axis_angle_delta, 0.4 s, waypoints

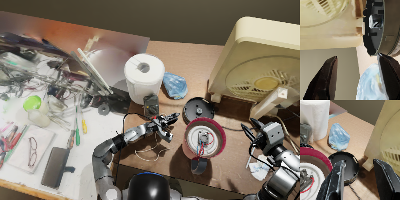R 267 -306 320, 84 43 -34, 50 -85 16, 30. L 365 -101 91, 47 -88 -9, -3 8 -100, 41. Camera 41 2 937, 43 3 -90, 5 -100 0

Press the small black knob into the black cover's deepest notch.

right position: 0.0 0.0 0.0; gripper: 3.0
left position: -0.3 -0.1 0.0; rotation: -0.08 1.00 -0.01 1.1; gripper: 4.1
